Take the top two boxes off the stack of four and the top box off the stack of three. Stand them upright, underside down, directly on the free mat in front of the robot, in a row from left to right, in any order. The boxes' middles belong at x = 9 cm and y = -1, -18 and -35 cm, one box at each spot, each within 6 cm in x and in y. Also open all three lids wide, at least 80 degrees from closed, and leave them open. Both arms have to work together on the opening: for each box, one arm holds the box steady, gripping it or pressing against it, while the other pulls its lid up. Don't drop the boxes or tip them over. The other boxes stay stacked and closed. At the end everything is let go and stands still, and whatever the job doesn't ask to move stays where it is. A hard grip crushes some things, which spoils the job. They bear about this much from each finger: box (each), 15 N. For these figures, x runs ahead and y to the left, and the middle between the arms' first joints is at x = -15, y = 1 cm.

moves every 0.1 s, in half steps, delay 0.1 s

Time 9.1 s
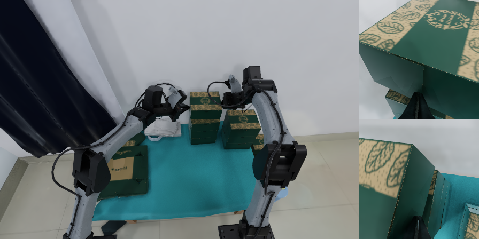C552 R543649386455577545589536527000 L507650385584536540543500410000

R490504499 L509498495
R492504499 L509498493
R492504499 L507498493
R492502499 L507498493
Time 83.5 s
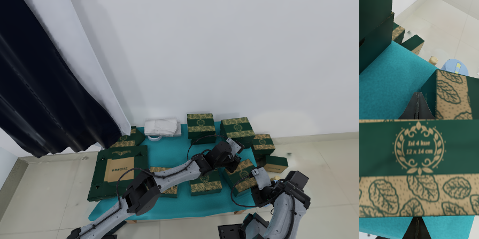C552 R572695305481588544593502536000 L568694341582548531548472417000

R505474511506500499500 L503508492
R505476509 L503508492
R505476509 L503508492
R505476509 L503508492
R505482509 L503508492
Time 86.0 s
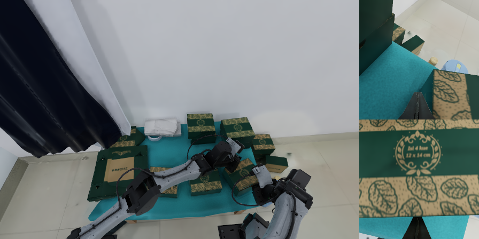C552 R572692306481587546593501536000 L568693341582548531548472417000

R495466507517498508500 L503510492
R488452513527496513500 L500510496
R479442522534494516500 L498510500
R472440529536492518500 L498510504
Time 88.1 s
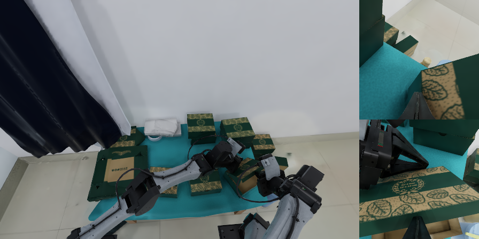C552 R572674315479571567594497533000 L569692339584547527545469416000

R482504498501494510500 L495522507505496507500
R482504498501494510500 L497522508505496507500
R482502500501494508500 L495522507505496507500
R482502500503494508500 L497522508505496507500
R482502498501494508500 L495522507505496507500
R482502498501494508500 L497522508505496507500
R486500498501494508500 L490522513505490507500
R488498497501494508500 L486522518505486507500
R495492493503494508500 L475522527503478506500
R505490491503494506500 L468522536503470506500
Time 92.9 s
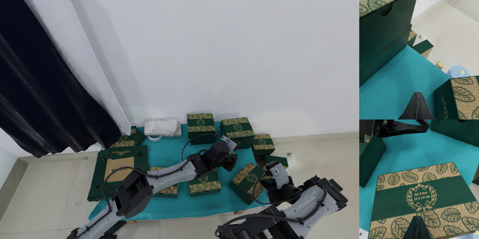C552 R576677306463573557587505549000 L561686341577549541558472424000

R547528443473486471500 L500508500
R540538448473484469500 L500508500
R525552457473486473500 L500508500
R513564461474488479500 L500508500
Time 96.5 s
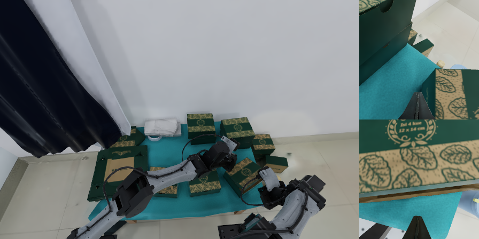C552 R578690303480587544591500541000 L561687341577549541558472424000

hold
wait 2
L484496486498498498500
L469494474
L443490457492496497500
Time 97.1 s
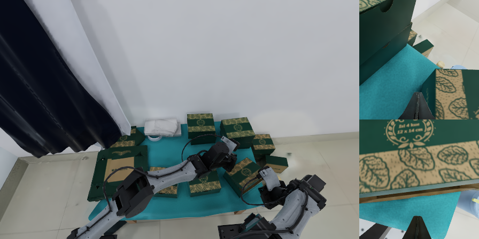C552 R578690303480587545591500541000 L559691340576550540558472424000

L433456450493494491500
L436438448493492489500
R500502500504498502500 L443442441489488487500
R500502500508498503500 L443452433484486484500
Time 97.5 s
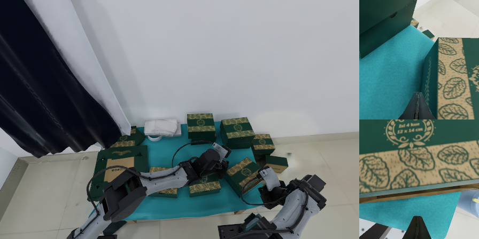C552 R578690303479587544591501541000 L549689332577551539559469426000

R500502500508498503500 L459458451488486486500
R500504500515496506500 L479464455480480484500
R498508500521496511500 L495468455474474479500
R496510502529492513500 L501472444467468474500
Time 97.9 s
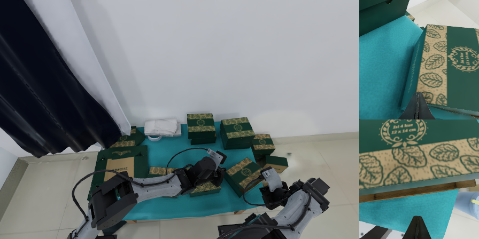C552 R580690303478584550592501538000 L546689323577550539561459432000

R490512501533490514500 L505472438463464471500
R484514500533490514500 L505468444461462469500
R482514502533488514500 L502466452460460467500
R479512504525490509500 L500470464460458467500
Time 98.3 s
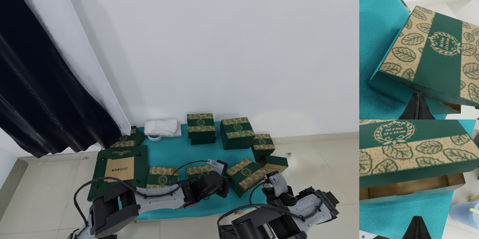C552 R582691303473574561592502539000 L550690312577550541564442450000

R479510504517490506500 L500474470459458469500
R480506502510494503500 L501478476459460469500
R480508498505496505500 L505482478459460469500
R480510498504498504500 L506486481459460469500
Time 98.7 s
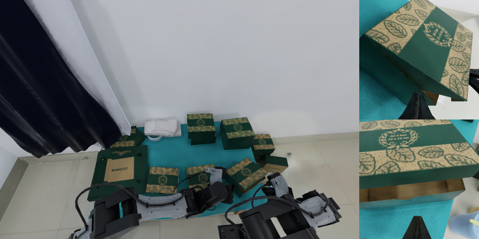C552 R581690304470570565591500542000 L552689306576549544562427473000

R480510496 L510488481461462471500
R484508496 L507492489471470476500
R492504499 L505500493474472481500
R496502500 L503506494478474485500
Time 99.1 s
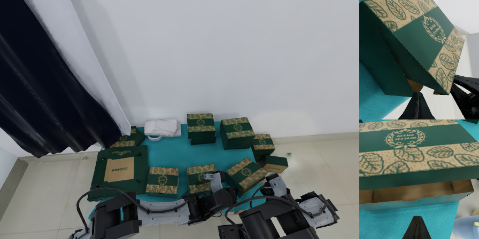C552 R579691304468569565590501543000 L554688302575547546555417493000

L505504493478476485500
L505504491479478487500
L503504490479480487500
L503504492479478487500
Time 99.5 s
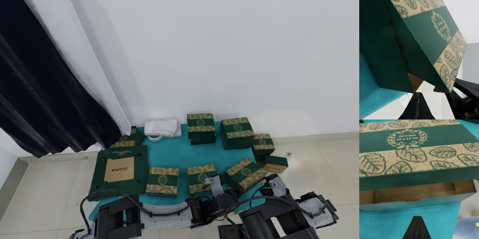C552 R579692304468569566590501543000 L556689300574547548550414506000

L500504496485482490500
L498500500491486493500
L496500502495490495500
L496498504496492498500
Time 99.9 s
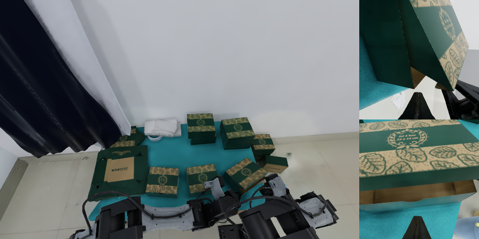C552 R579692304468569566590501543000 L556689299574547548547413514000

L496498504498494498500
L496498504500494498500
hold
hold
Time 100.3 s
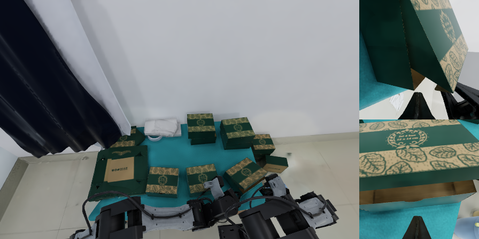C552 R579692304468569566590501543000 L556689300573547550546413515000

hold
hold
hold
hold
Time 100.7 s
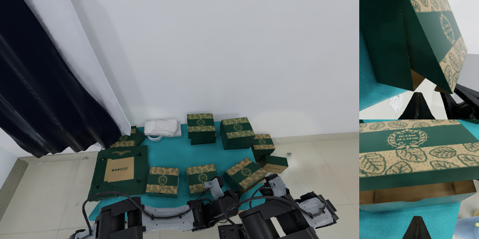C552 R579692304468569566590501543000 L556689300573547550546412515000

L506506501
L514510504
L523514509
L531514514
L532506518
L528502517
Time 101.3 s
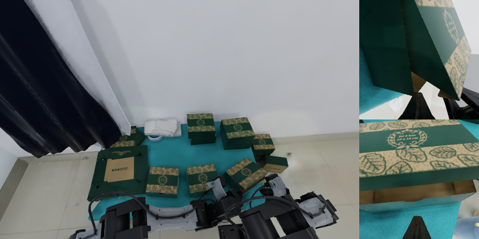C552 R579692304468569566590501543000 L560691301573546551545412515000

L521502513
R498502504 L515508510
R495504505 L511514509
R495504507 L509520509
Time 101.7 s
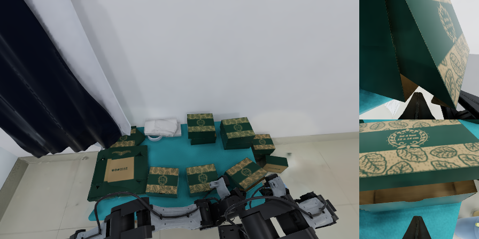C552 R579692304468569566591501543000 L563691301573546551545412515000

R495502511 L507520509
R494502513 L505520509
R495500511 L503516508
R497500508 L503518508
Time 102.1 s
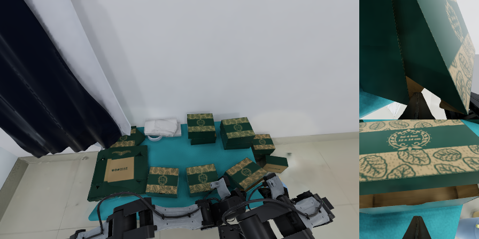C552 R578692305469569565590500543000 L563693301573546551545412515000

R497498506 L501516508
R499498506 L501516508
R499498506 L501516508
R499500506 L501516508
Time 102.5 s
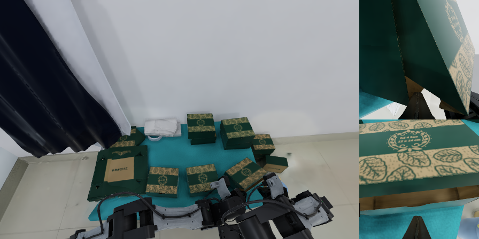C552 R578692305469569565591501542000 L564693301573545551544412515000

R500500504 L499516508
L497516508
L497516506
L495516505
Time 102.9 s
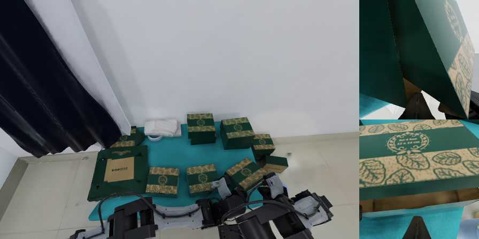C552 R578692306468569565591501542000 L564693302574545550544411515000

L496514504
L496514504
L496514504
L496514504
L494514503
L496512504
L496512504
L496512504
L496512502
L496512504
L496512502
L496512502
L496512502
L496512502
L496510502
L496510502
R498500504 L496512504
R495500509 L496512502
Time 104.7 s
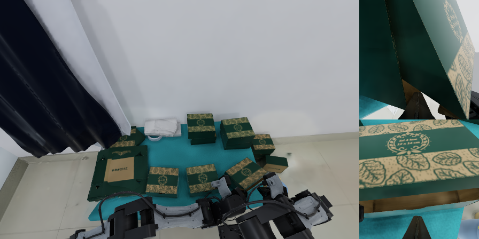C552 R578693306468569565590501543000 L565693302574545549544412514000

R490500515 L496514502
R487496521500500502500 L496516502
R487486521 L496516502
R492476517 L494518501
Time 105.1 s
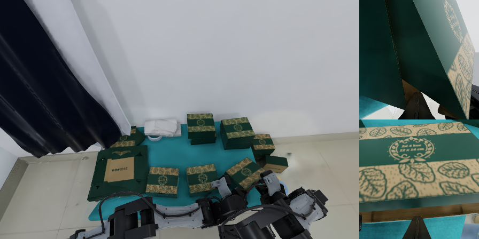C552 R575693309467569564589501546000 L565693302574545550544411514000

R496464518500504502500 L494518501
R500454518500500500500 L494518501
R508456517 L494518501
R512456518502500496500 L494516501
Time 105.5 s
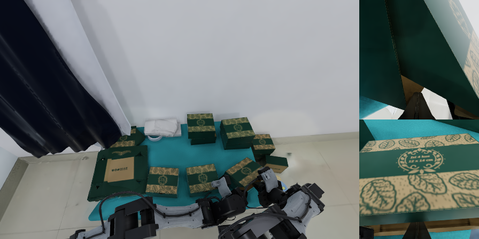C552 R573690310464569563588503547000 L565693302574545550544411514000

R508458517502498496500 L494518501
R508456519503498494500 L494518501
R510458517505498495500 L494518501
R510462515505498495500 L494516501
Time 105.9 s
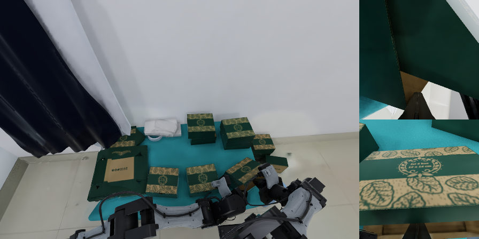C552 R573686312462569562587504549000 L565693302574545550544411514000

R510464515505498495500 L494518501
R508464515503498494500 L494518501
R508464515502498496500 L494518501
R509468513 L494516501
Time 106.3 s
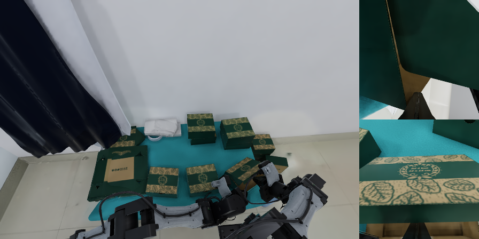C552 R572684313461569561586503551000 L565693302574545550544411514000

R511474509 L494516499
R511478507 L494518501
R511478507 L494516501
R511478507 L494516501
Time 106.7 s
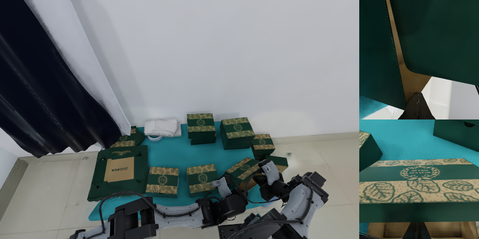C552 R572683314461569561586503551000 L565693302575545550544411514000

R511480507 L494518501
R509486507 L494518501
R504492502 L494518499
R502494502 L494516501
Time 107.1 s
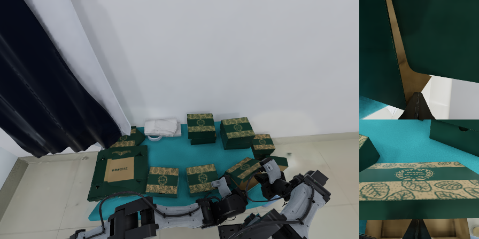C552 R573681315462569562586502551000 L565693302575545550544411514000

L494516501
L494516501
L494516501
L494516501
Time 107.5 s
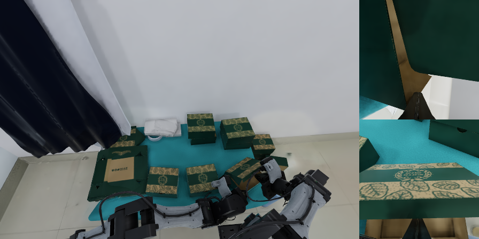C552 R573680315462569562586502550000 L565693302575545550544411514000

L494516501
R495492507 L494516501
R490482515 L494518501
R483468528495500495500 L494516501
R479460540489502493500 L494518501
R478464548477506487500 L494516501
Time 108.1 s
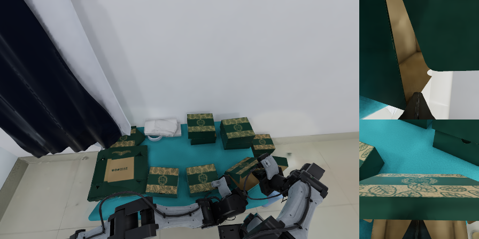C552 R569675319461570560583500555000 L565693302575545550544411514000

R483476544469512486500 L494516501
R496490530469518488500 L494516501
R507504527471520489500 L494516501
R509508527473518487500 L494516501
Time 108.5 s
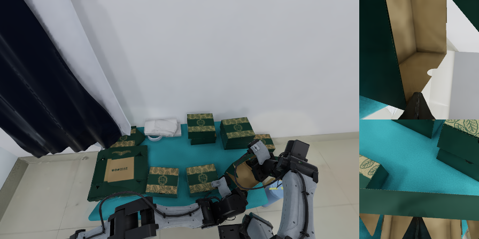C552 R564670326465578551583501556000 L565693302575545550544411514000

R507508527476514485500 L494516501
R509506525480512486500 L494516501
R510508519483510488500 L494516501
R513510510487510490500 L494516501
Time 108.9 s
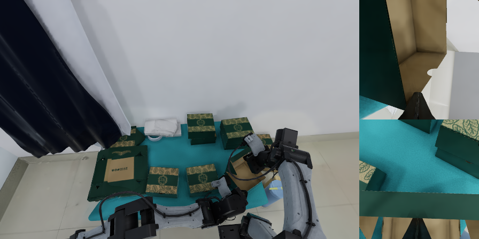C552 R562669330470584544584502554000 L565693302575545550544411514000

R511510507489508491500 L494516501
R507508511489506491500 L494518501
R504508515489504491500 L494516501
R504510515489506491500 L494516501
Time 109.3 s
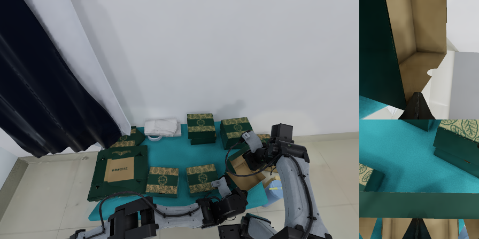C552 R562669332472587542585502553000 L565693302575545550544411514000

R509510511491506493500 L494516499
R511510505493506493500 L494516501
R512510501495504493500 L494516501
R510508501495504493500 L494516501
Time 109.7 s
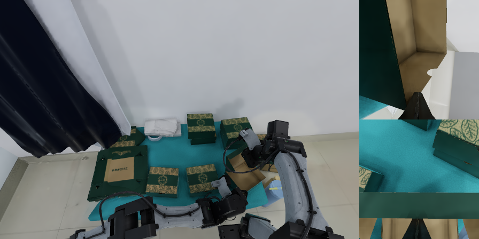C552 R561669333474588540585502552000 L565693302575545550544411514000

R510508501495502495500 L494516501
R512508501496502496500 L494516501
R510508501 L494516501
R508506501 L494516501
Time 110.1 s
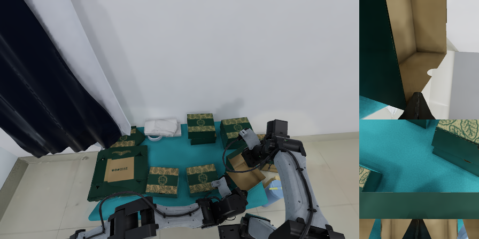C552 R562670333475589539586502552000 L565693302575545550544411514000

R506504501 L494516501
R504504500 L494516501
L494516499
L494516501
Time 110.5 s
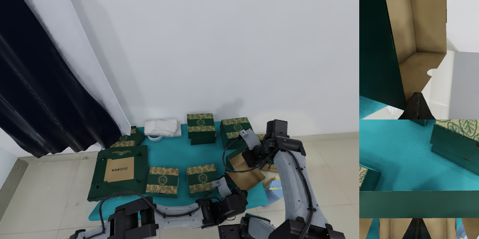C552 R562670333476589538586501551000 L565693302575545550544411514000

L494516501
L494516501
R505502491 L494516501
R510504481 L494516499
R521506462 L494516501
R523508444 L494516499
R522504432502496502500 L494514501
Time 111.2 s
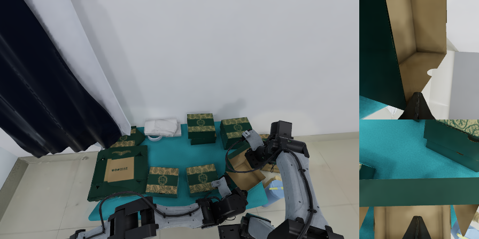C552 R567670329478590539587500549000 L565693302575545550544411514000

R520498434506494503500 L494510499
R513484443508492503500 L494498499
R506472450509490505500 L494486499
R500458464513490506500 L492472499
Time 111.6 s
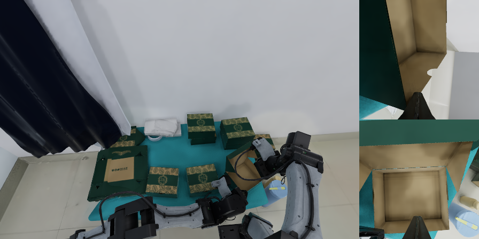C552 R572669319478590539588500548000 L565693302574545549544411514000

R500442480518490502500 L492460499
R501428490520490500500 L492446499
R499428492520492500500 L490434499
R496440496518494500500 L494428499
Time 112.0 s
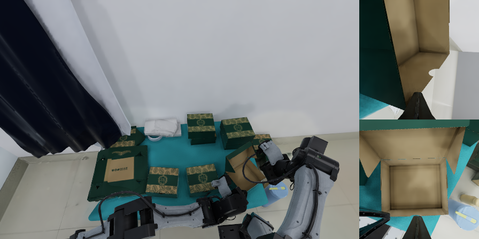C552 R574660315477588542587499549000 L564693302573548549547413515000

R494450497516494500500 L496422498501498494500
R492466497512494501500 L500422496501498492500
R492476499510496501500 L502424496501498488500
R490484501508496503500 L504424496502498486500
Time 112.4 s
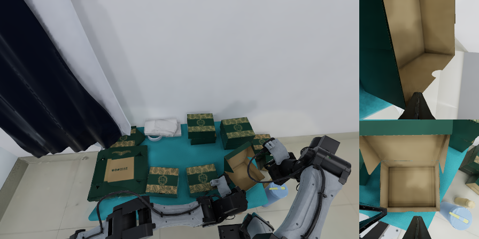C552 R575656315477586545586496551000 L563693302571551549550415516000

R490484501508498503500 L504424496502498486500
R490484501506498503500 L504424496502498486500
R490486501505500505500 L504424496502498486500
R492488501506500503500 L504426496502498486500
